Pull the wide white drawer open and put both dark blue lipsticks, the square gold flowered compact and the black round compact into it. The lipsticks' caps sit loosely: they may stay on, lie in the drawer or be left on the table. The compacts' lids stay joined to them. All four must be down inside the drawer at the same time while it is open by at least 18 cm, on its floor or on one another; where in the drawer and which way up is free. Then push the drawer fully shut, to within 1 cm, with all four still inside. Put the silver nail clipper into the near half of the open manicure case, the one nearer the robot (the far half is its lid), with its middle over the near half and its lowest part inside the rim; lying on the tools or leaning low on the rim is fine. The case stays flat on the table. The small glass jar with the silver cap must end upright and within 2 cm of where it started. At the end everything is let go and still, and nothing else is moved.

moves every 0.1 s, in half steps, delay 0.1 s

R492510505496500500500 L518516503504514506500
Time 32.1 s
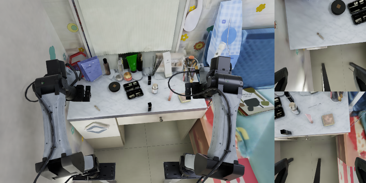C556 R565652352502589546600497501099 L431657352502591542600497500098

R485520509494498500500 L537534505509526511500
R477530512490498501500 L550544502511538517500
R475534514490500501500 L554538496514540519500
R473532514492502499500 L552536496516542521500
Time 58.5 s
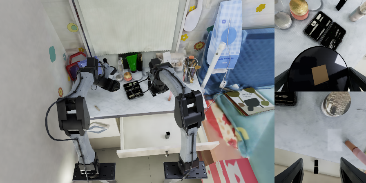C556 R527704384507599513591488541055 L464697393549582530579473445080

R487476537508496495500 L544456444492488501490
R487478539510494495500 L544466450492486503490
R487476541512494495500 L550478446490484505490
R486474549514494495500 L563488433484482505490
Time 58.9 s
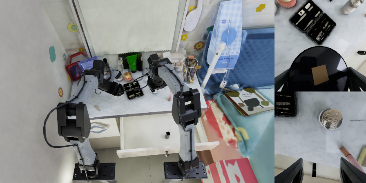C556 R526701390507598516590486542055 L471696384545586525582471451080

R489478537510496495500 L550482448488484503490
R491478539512494495500 L544484450494482504490
R491478541514494495500 L544492448498480506490
R490474549516494495500 L553498440499480508490
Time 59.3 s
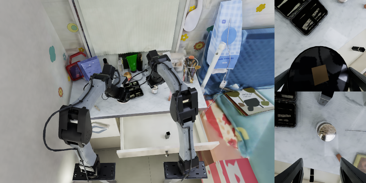C556 R525698396507598520589484543055 L479700374541590518586470458080

R493478539514496495500 L543488457500482506490
R493480539514496495500 L535490455508480505490
R493480543516496497500 L534496451516478505490
R492478551520496496500 L539500435518480505490
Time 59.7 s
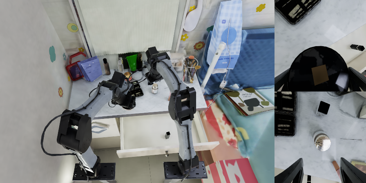C556 R523696402507596526588482544055 L486704365535592519589474464080

R493482543518496497500 L530494452516482503490
R493492543516498497500 L525506464520478498490
R493500545516498497500 L530520470528476494490
R492506549516498497500 L533532457528476494490
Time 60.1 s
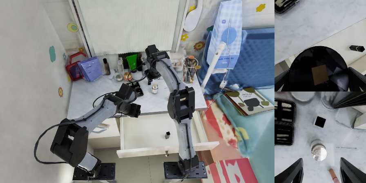C556 R522695408506594533587479544055 L492708356533590529591478466080

R493504535512498495500 L521518466520480494490
R492512529510498495500 L519524484518478495490
R492518527508500495500 L526530500521478490490
R494532523506500496500 L534548495521480490490
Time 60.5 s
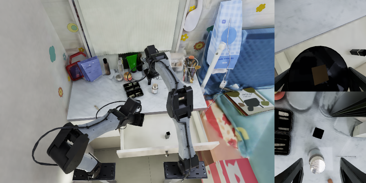C556 R521698413505592538587477544055 L497716351533585541593478470080

R495534514 L521548492512482495490
R498524506 L513556493506484500490
R500514502 L518556501510484495490
R500508504 L524566500510484495490
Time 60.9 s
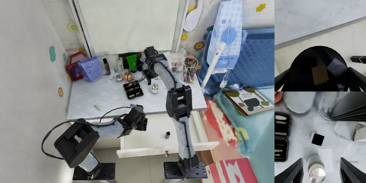C556 R520701415505592539587477543055 L502725351534580549593477473080

R500508502 L515556493506486500490
R500508502 L510556493504488500490
R500508502 L514556499508488495490
R500506502 L512572495508488497490
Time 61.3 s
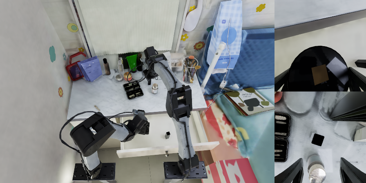C556 R520701415505592539587477543055 L505737350534578553594476476080

R500506502 L505558490504490500490
R500506502 L501552492502490500490
R500506502 L504542500506490498490
R500506502 L506544500506492498490
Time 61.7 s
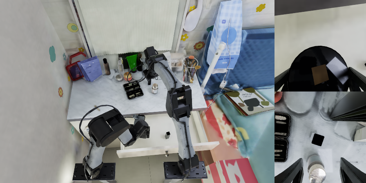C556 R520701415506592539587476543055 L505748349532577555595475479080

R500506502 L504538498504494500490
R498506502 L504528500504494500490
R498506502 L506512502504496498490
R498506500 L510506503506496498490
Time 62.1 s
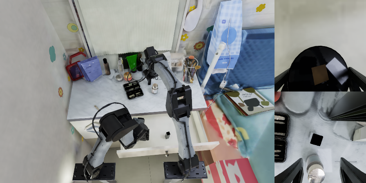C556 R521702415506592539587476543055 L504756348531578555595476480080

R496504500 L512504505506496496490
R496504500 L512508505506496498490
R496504500 L512508505506496498490
R496504500 L515506509506498498490
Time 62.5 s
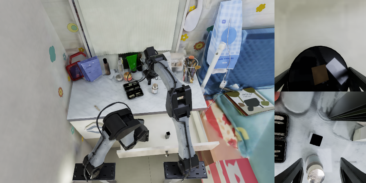C556 R521702416507592539587475543055 L504759347530578555595477481080

R496504500 L517504511506498496490
R496504500 L521498512506498496490
R496502500 L519494513506498496490
R496502498 L517494509506498496490
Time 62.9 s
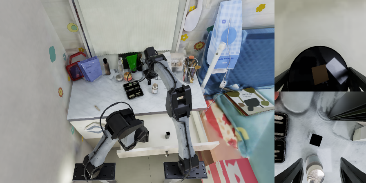C556 R521702416507592539587475543055 L504761347530578555595477481080

R494498500 L517494509506498496490
R494498498 L515494507504498496490
R494498498 L515494507
R494498498 L515494507
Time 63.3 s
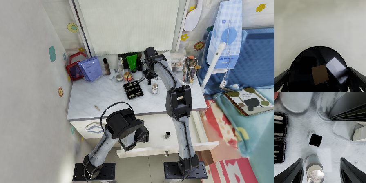C556 R521702416507592539587475543055 L504761347531577556595476481080

R496498498 L515494507
R494498498 L515494507
R496498498 L515494507
R496498500 L513494507
R496498498 L510494503
L506496504
L504496504
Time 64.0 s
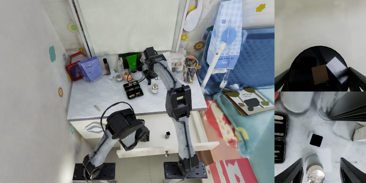C556 R521702416507592539587475543055 L505761348531577556595475481080

L502496504
L504496504
L504496504
L502496504
L502496504
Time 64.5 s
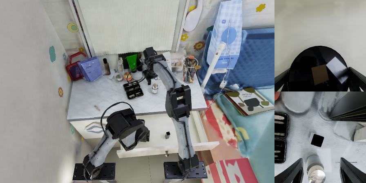C556 R520702415507592539587475543055 L506761348531577556595475481080

L502496504
L502496504
L502496504
L502496504
L504496502
L504496502
L502498502
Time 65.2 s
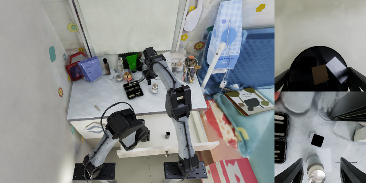C556 R520702415507592539587475543055 L506761348531576557595475481080

hold
hold
R495508508500504500500 L500498500502500500520
R491518519500506500500 L500498500502500500520
R490534523498510500500 L498476498500500500513
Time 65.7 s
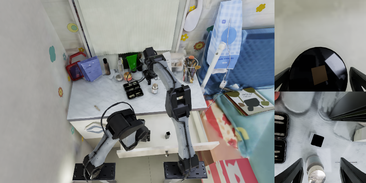C556 R520702415508592539586474543055 L506761348531576557595475481085

R492544521496512500500 L494456494
R494544521496514500500 L498430496
R494540523498514500500 L502412500504500494500
R492532523502512500500 L490416505502496498500
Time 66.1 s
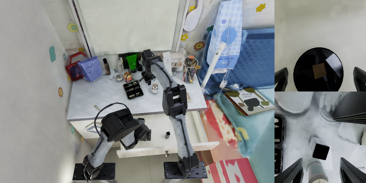C556 R519711418510593536588475541055 L505755348530577557595477482097

R494526521502510502500 L476424506500492502500
R492520521504508502500 L467428515500486502500
R492518523506506504500 L464428523502484502500
R492520523506506504500 L452432528500480504496
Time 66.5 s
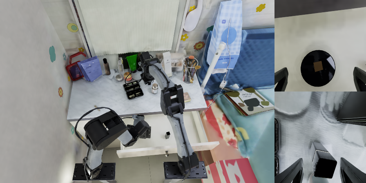C556 R518716420512593534588474539055 L503745348527578556596479483097

R493524519504504502500 L446434530498478504500
R495520512502504502474 L444438530498476504489
R495510510502504502474 L444442528498476504491
R497500510502504502481 L440446529496474504487
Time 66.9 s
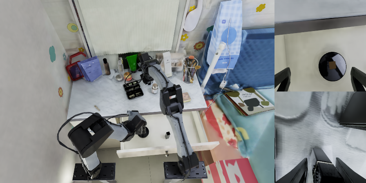C556 R518720422512593535589474538036 L492737350514583554599486496088

R497498510504504502492 L438448529494474502491
R497498508502504502483 L439450535494472500486
R498500506502504502487 L441452537494472498490
R500470504504504504489 L447458538494472496486
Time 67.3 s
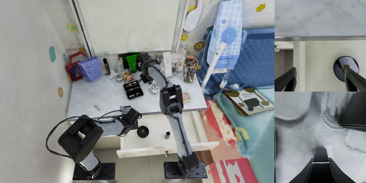C556 R518720422512593535589474538021 L481732353501587549599493510070

R502440500506504504490 L453462536494474494490
R504426498508504503490 L464466531495480492495
R496400496511504507490 L464468529495480492490
R489372493515504509490 L458470527495480492490
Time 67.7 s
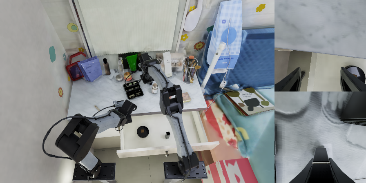C556 R518720420513594531588474539021 L472728358493589545597496524056

R484370499519504511490 L466472525497482490495
R459392491519506515490 L464474523495484492490
R438424477515506517490 L462474521495484492490
R438450471509506517490 L464474523498486494495
